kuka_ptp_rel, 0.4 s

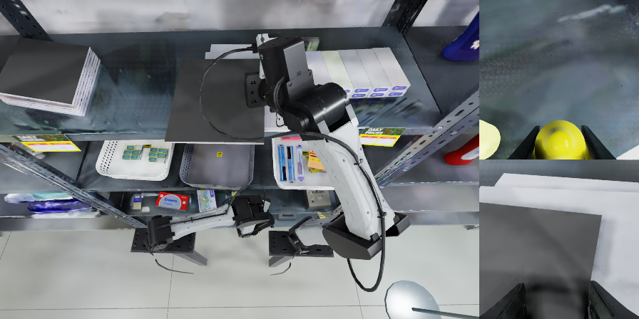R joints 35 79 113 -67 13 14, 298 -69 823, 81 28 -52, 28 -96 -8, 44. L joints -71 192 89 54 -38 -35, 229 -132 40, 74 -30 -60, -38 -93 -1, 27. Camera -125 -44 1241, 46 3 -89, 3 -100 -2

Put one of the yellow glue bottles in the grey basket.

R: PTP_REL {A1 0.73, A2 0.02, A3 0.20, A4 -0.37, A5 0.64, A6 0.48}
R: GRIP(44.4)
L: GRIP(0.0)
